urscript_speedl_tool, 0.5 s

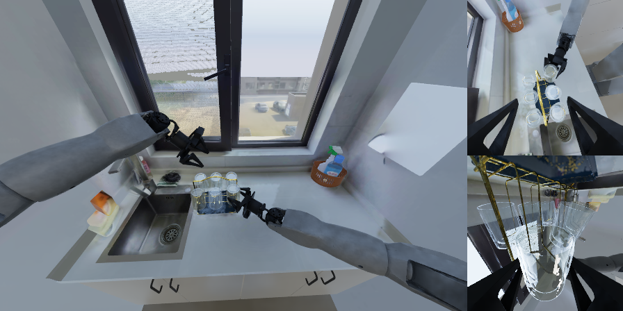R 2 530 417, -83 -5 55, -55 -1 -84, 67. L -125 330 446, 69 72 -2, -13 10 -99, 84. Base. Camera 674, 0 58 82, 100 0 0

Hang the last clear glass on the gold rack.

speedl(in_tool([0.025, -0.002, -0.003, 0.00, 0.00, 0.00]), a=5) # right
rq_move(93) # right
speedl(in_tool([0.000, 0.000, 0.000, 0.00, 0.00, 0.00]), a=5) # left
rq_move(14) # left
set_base([0.000, 0.000, 0.000])
